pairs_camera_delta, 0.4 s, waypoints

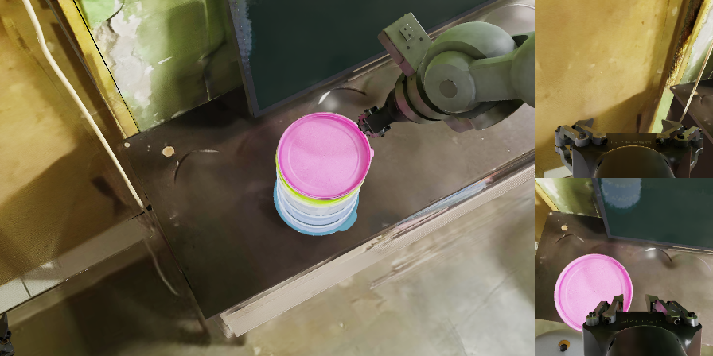R 154 -86 912, -17 8 98, 81 -56 19, 33. L -419 199 854, -16 -51 84, 98 -18 7, 102. Camera 1093, 0 -38 -92

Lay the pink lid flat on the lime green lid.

R: position x=+36 y=+30 z=-28 rotation rx=+0.1 ry=+0.0 rz=+0.3 grip=+32
